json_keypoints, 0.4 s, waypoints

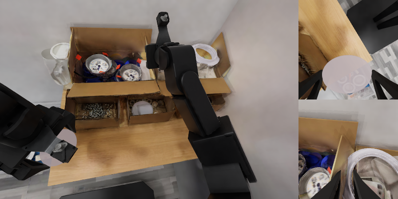R 593 -254 184, 78 12 -61, 15 -99 0, 20. L 319 9 155, -13 -20 -97, -85 52 1, 83. Camera 237 -144 503, 47 -19 -86, -14 -98 14
{"right": {"points": [499.5, -268.8, 257.2, 590.4, -234.1, 184.2, 596.6, -273.5, 184.1]}, "left": {"points": [334.7, 32.1, 272.1, 275.2, 35.7, 155.8, 363.2, -18.5, 155.0]}}

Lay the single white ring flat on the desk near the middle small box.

{"right": {"points": [498.8, -272.5, 257.9, 590.7, -239.4, 185.2, 596.3, -279.6, 185.4]}, "left": {"points": [334.5, 32.2, 271.9, 277.0, 34.7, 155.6, 361.4, -17.2, 154.9]}}
